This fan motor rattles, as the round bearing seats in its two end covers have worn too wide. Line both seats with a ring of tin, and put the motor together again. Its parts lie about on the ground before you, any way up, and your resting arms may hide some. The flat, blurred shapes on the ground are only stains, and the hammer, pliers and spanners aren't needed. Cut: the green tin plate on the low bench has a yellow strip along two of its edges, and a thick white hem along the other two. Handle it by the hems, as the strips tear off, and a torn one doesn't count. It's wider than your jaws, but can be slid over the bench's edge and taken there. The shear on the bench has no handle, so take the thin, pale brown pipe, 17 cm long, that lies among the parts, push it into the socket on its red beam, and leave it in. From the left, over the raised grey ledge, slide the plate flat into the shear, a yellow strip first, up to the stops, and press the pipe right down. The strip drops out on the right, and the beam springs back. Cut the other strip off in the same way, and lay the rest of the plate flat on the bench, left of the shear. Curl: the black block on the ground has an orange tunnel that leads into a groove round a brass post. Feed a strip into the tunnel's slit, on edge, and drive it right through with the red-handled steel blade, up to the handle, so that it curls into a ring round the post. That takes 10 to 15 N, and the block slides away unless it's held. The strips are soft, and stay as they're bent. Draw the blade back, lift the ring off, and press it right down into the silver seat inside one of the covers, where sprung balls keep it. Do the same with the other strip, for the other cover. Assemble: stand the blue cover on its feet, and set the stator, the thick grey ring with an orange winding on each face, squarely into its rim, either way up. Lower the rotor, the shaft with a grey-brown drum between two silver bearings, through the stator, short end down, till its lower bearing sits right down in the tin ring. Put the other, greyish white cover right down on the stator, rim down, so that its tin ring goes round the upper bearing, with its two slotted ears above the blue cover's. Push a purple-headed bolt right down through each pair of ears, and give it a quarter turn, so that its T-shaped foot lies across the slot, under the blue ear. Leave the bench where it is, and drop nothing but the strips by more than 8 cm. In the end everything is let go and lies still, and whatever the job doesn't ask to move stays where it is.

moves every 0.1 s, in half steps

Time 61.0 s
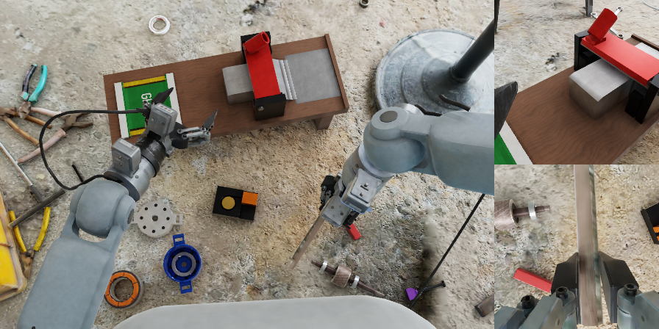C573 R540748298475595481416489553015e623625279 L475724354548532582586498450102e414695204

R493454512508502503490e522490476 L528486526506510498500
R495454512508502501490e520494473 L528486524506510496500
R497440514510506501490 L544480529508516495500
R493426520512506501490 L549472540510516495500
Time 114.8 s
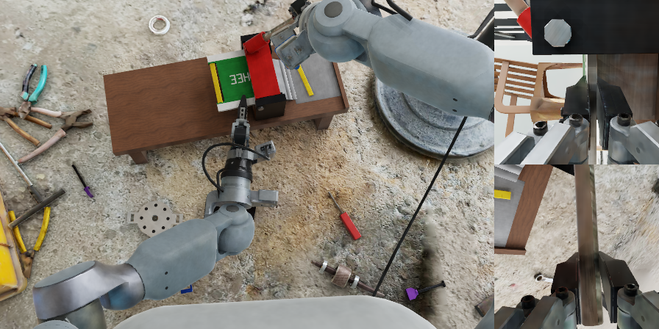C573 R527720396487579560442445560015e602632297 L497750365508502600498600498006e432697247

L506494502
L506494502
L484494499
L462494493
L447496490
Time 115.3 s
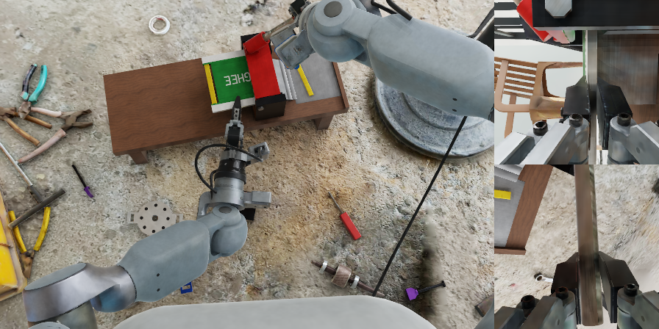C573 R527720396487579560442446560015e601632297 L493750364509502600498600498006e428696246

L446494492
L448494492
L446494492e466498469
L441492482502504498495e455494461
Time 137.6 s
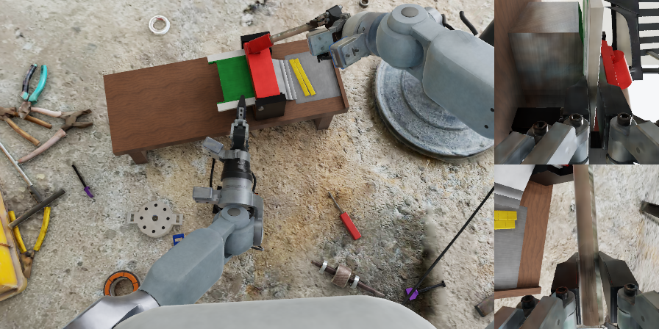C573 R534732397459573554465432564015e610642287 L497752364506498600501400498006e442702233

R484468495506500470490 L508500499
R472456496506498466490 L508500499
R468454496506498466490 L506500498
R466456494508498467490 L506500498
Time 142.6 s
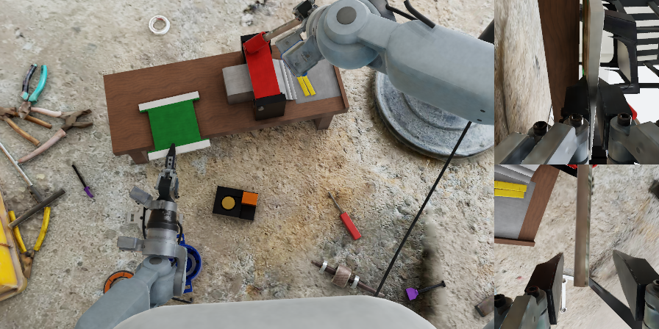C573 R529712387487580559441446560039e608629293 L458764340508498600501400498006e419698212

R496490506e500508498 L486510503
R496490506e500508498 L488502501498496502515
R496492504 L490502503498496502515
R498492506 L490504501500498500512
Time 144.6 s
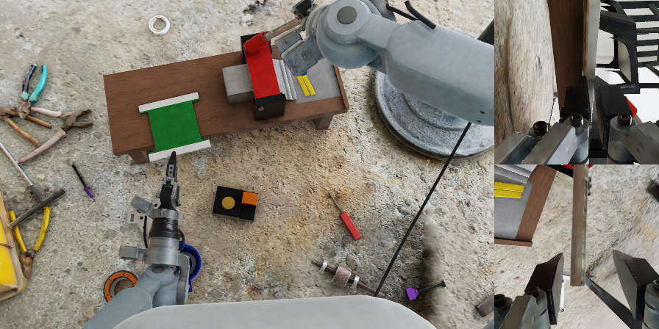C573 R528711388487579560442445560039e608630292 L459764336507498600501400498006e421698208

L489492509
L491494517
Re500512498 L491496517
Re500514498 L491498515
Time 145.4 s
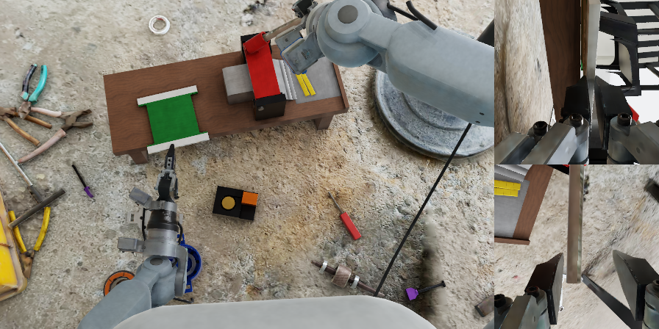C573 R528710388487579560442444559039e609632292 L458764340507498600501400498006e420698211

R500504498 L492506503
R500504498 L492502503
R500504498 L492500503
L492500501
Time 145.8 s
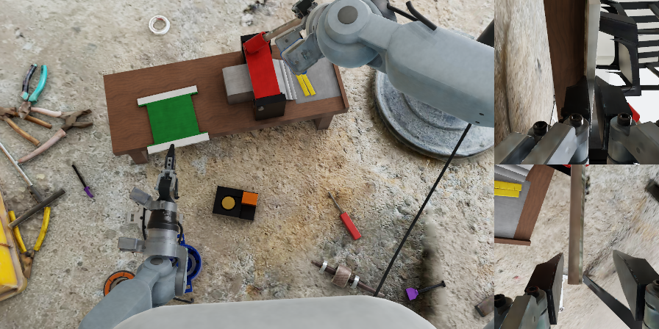C573 R528710388486579560442445560039e609632292 L458764340507498600501400498006e421699211

L492500501
L492500501
L492500501
L492500501
L494500502
hold
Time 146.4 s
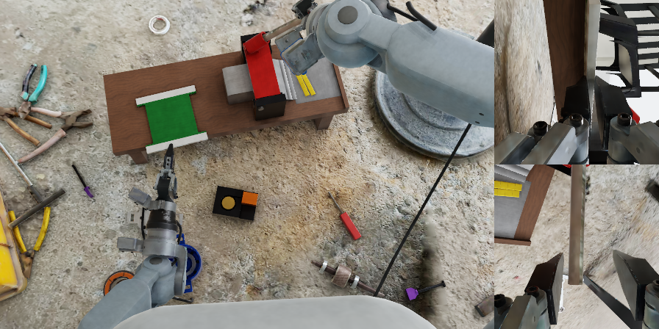C573 R528710388486579560442445560039e609632292 L457764340506498600501400498006e421699211

hold
hold
hold
R504514494497512512480 L500500500498500500515
R507528488496524522480 L500500500498500500515
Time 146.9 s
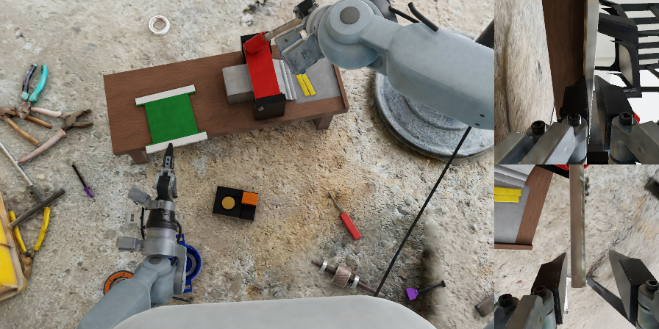C573 R529712388486578560449442563028e609634291 L457764341507498600501400498012e421698211

R511534485496528524486 L506502470500500500512
R507532482498526526500 L510508439
R505520488499516518500 L512514441
R507526486497518518500 L510512471
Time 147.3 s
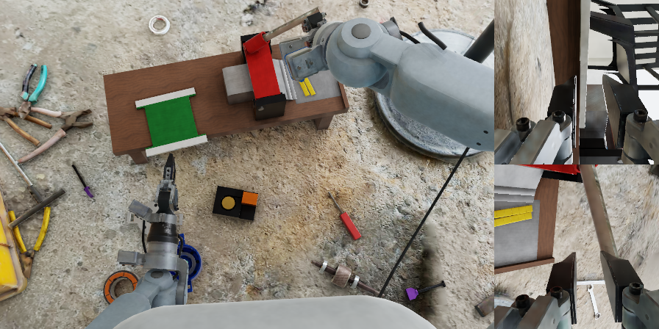C573 R531718385483577562470437571019e612642286 L457764333506498600501400498020e420698206

R507526490498526524500e508556467 L507508490
R511538483496528526500e509564459 L504508494
R509538481496528530500 L504508494
R511534483496528530500 L504508494
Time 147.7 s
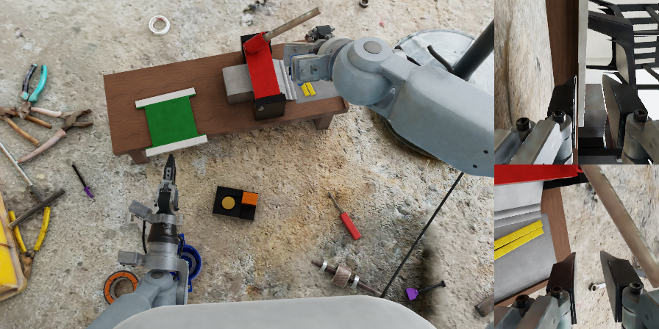C573 R532725382481575564497435576019e614653278 L458763333506497600501400497020e420698206

R511534485494528528500 L505510492
R511534485494526528500 L505510492
R513536485494528528500 L505510492
R511538483494530528500e455628404 L505510492
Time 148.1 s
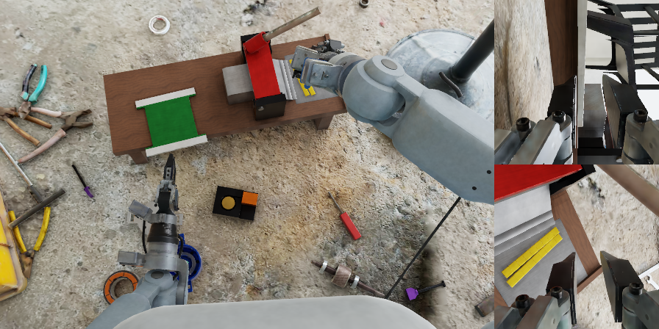C573 R534731380477572565523439576019e612665268 L458763333506497600501400497020e420698206

R511536483494530526500e407670379 L505510492
R518546475489536535500e416634386 L505510492
R530550476489536535500 L504508494
R521534487494530532500 L504508496
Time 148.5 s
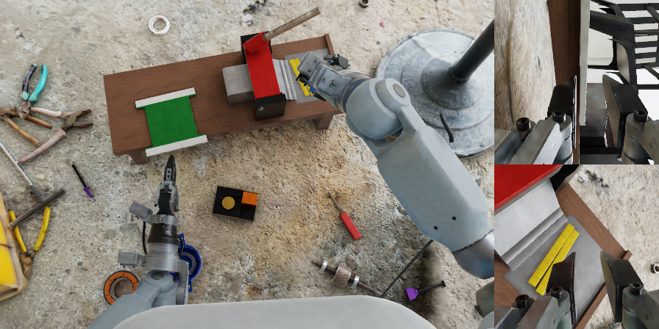C573 R536739376476570567551451570019e599688249 L458764333506498600501400498020e420698206

R513536485492528529500 L504506498
R515536485492528527500
R513536485492526529500
R513536485492526529500e446534448
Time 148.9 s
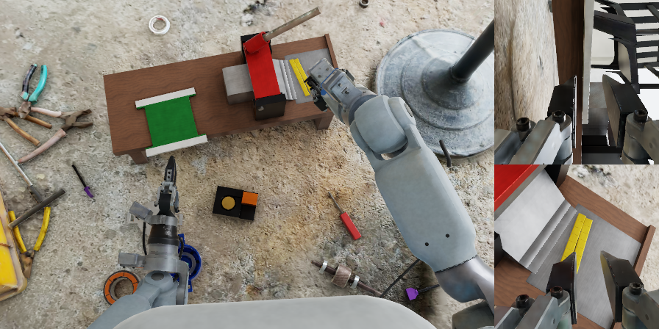C573 R537746373473569568573468561019e591695240 L458765332506498600501400498020e420698206

R515536485492526529500e441532452
R509522491495516518500
R513520493495514514500
R508518495497516518500
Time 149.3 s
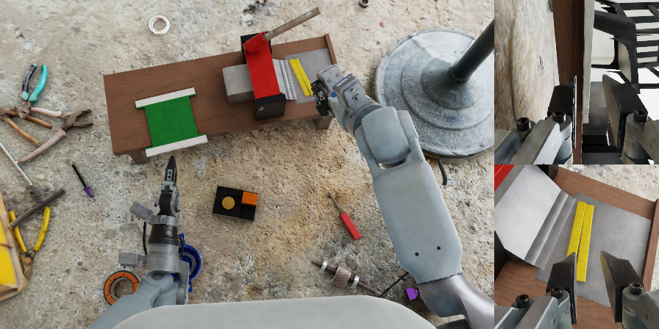C573 R539751371472567569584482552019e583699234 L458765332506498600501400498020e420698206

R509524489495516518500
R507514492497510510500
R504510496497508508500
R502510496497510512500
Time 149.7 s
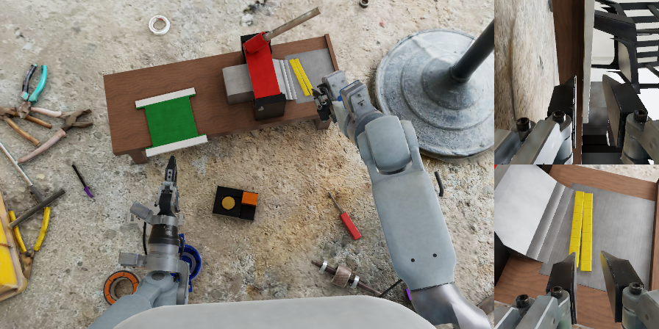C573 R539754369471566569589491545019e579700230 L458765332506498600501400498020e420698206

R504514496497510512500e501500492
R506514494497510512500e507498492
R508516495497510510500
R504510494498506506500
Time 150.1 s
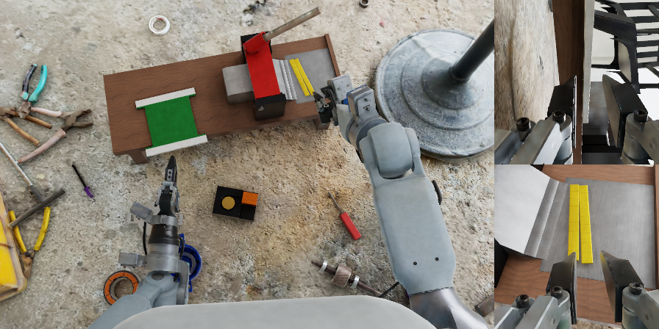C573 R540757368471565570592499539019e578701228 L458765332506498600501400498020e420698206

R500504498
hold
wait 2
R500520502
R498538504
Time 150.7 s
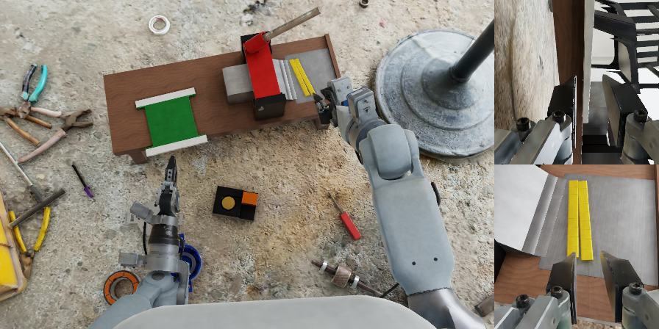C573 R540759368471565570592499539019e578701228 L458765332506498600501400498020e420698206

R498538502
R500528500e516496507
R502524500e522494508
R502516498
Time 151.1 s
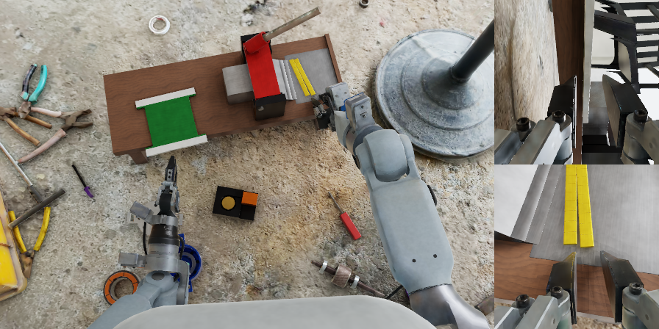C573 R540765368471565570592499539019e579700230 L458765332506498600501400498020e420698206

R498506500
hold
R498502506
R495502512
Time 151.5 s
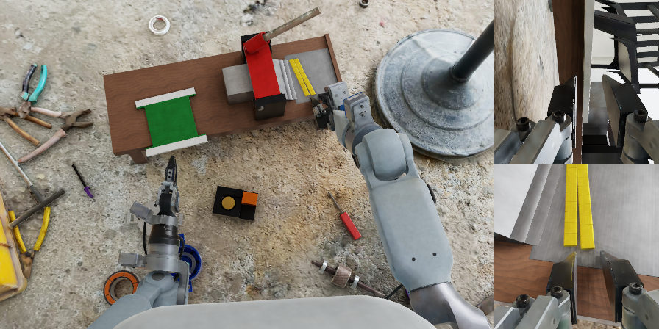C573 R540765369471565570592499539019e579700231 L458765332506498600501400498020e420698206

R493502514
R493502514e515494519
R495502510e521492518
R497502508
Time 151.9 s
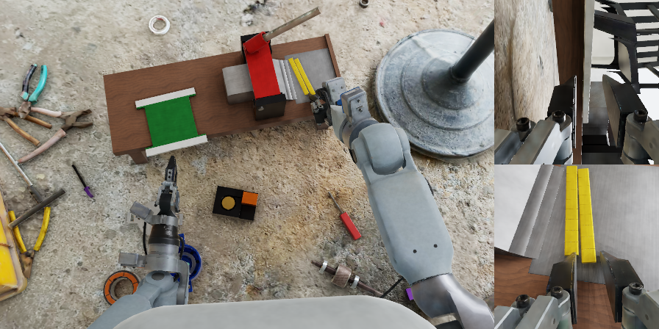C573 R539765372471565570592500539019e581700234 L458765332506498600501400498020e420698206

R495502510
R497502510
R498502506
Re510496505
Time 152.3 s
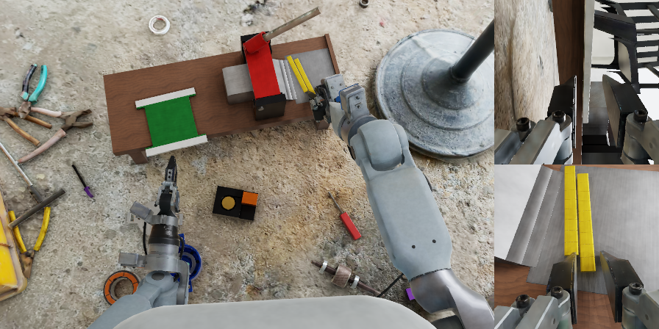C573 R538765373471565570592500539019e581699235 L458765332506498600501400498020e420698206

Re510496503
hold
R502502498500500500480
R502502498500500500480
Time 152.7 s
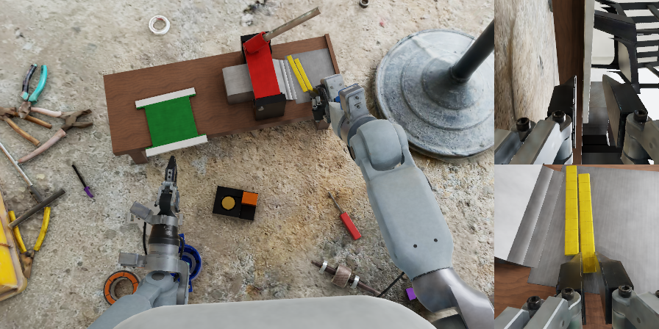C573 R538765373471565570592500539010e582699236 L458765332506498600501400498020e420697206

R500502498500500500490
R500500498500500500491
R500500500500500500491
R500500500500500500491
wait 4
R500470496500496498491 L506498496493508510500
R500440494500494496491 L513496493487514517500
R498436500502494496491 L513488491489512515500
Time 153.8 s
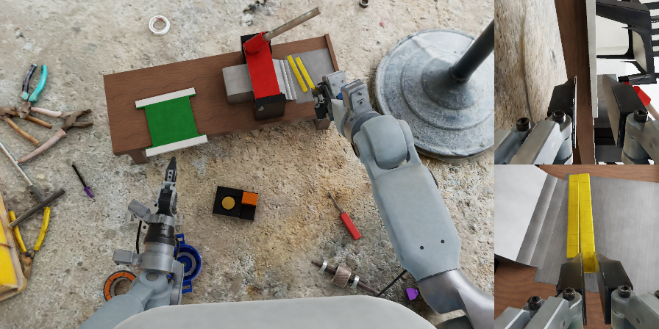C573 R539759372470566569591498541009e586698235 L459765332512506599510401505020e413694205

R493440489505482490491 L523484490487516517500
R494444477505472484491e575466511 L525486488482520521500
R494438477507468482491e583458518 L523480490482520523500
R490438477505466480491 L531480490482522523500
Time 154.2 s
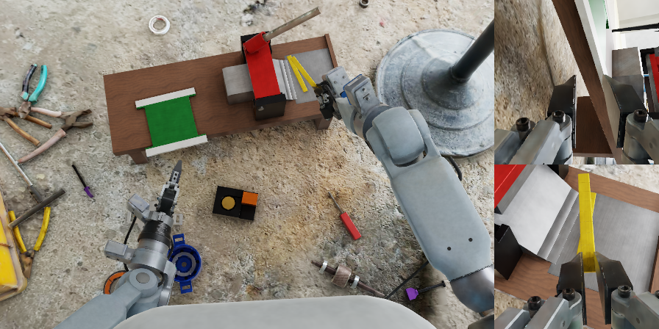C573 R538748368465568564581487558009e598691237 L462765329522523595528405516020e401687206

R490438477507468482491 L531478490484526521500
R491436479509468485491 L529478490488526521500e453464513
R490444471509466483491 L529480490491530519500e459466513
R490446471509466483491 L525480492491530515500
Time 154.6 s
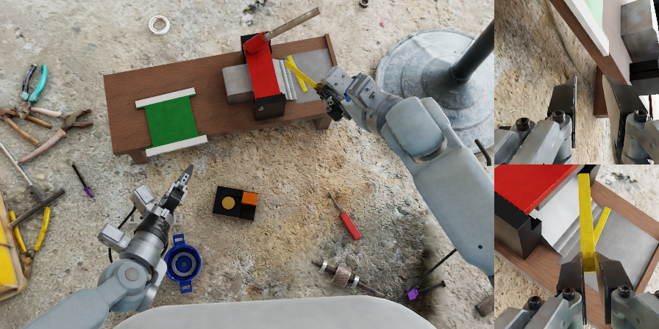C573 R537737362459570559563475574009e611682240 L468763326536537586546413518020e390680210

R487460461509466485491e559444510 L516480497491532517500
R487470457511466487491e554446504 L527484490491534517500
R486488445509466487491 L525482492493532518500
R486494441509466487491 L525484490493532516500
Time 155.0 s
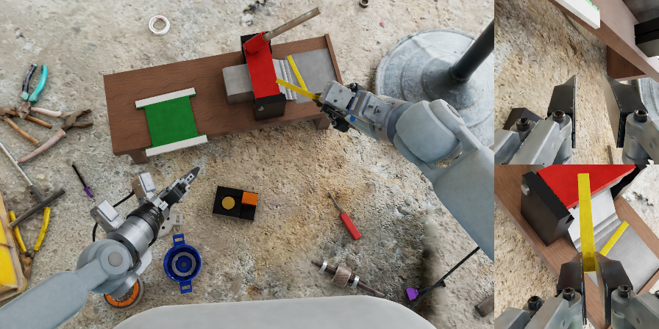C573 R535732353452570553540464584009e621672240 L472761323550548572560421511020e383672216

R487498437509466487491 L525482492497536512500
R487500437511468487491 L523484492501538508500
R485500435511466489491 L519486491502538506500
R485500433511466491491 L515492491500536506500
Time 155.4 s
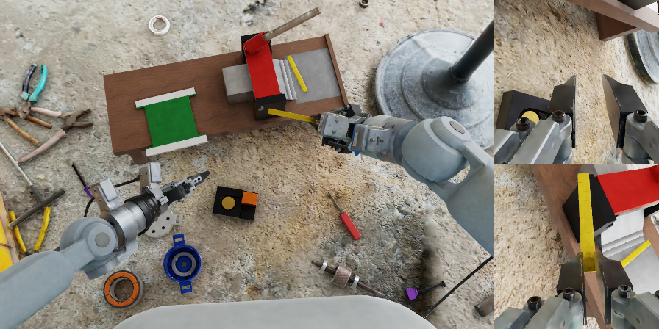C573 R533732341447571546515454588009e628664237 L477758321565552555566425494020e379667223

R487502437513468491491 L515490493502536506500e496492526
R487502437513466491491 L517492491502538506500e500496526
R486508439513466491491 L514488497504534502500
R488514443513468491491 L516484503508534497500
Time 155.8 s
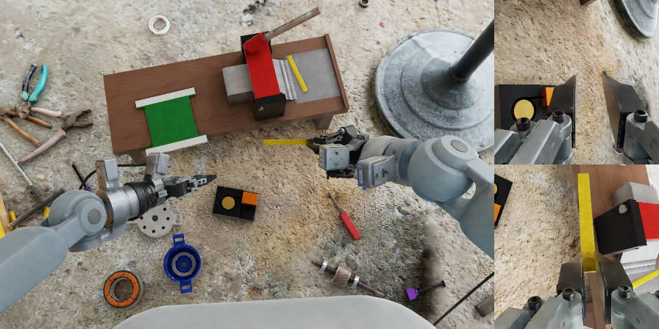C573 R531733329441570540490445583009e632657234 L481756318577553537563427474020e379667229

R488524445513468493491 L517492491508536495500
R490530449515468493491 L515496493509534493500
R493542453515468493491 L515494493511534493500
R493548457514468495491 L515496493511534493500
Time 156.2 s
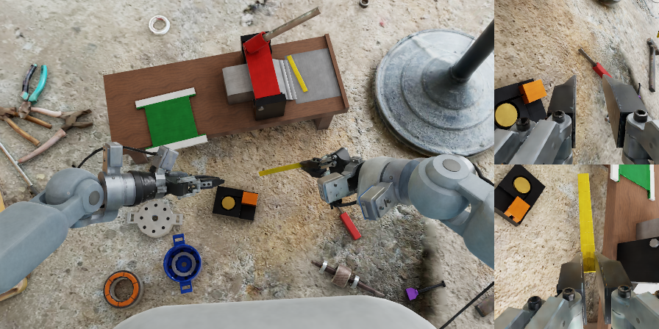C573 R528739320435569533468437570009e633655233 L486754316587546518548426453020e382668237

R497550460514470495491 L515494493511532491500
R495550460514470495491 L515494493511532489500
R496532474506482496491 L515496493513530485500
R499512492 L514496497513526481500
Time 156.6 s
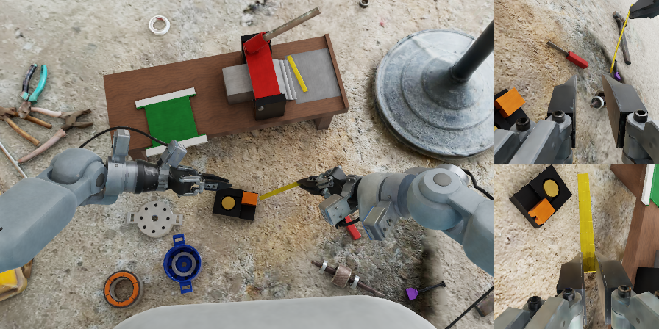C573 R527747314433569527456433559009e633656233 L491751313594534500526428436020e388671247

L513498493513524481500
L513498493515524481500
L517498493513526481500
L518502495513526481500
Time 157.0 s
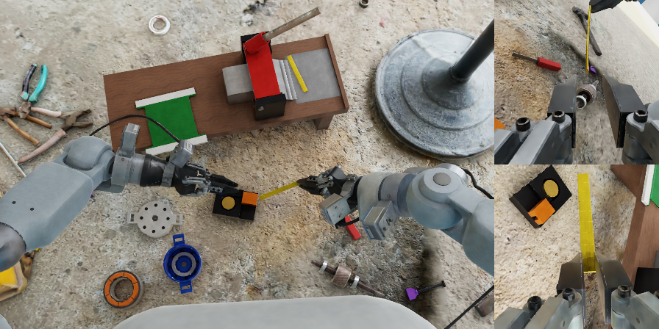C573 R527747314433569527455433559009e633656233 L495749311597520483501433426020e398676255

L522506500509512491500
L522512500
L521506491
L523502490
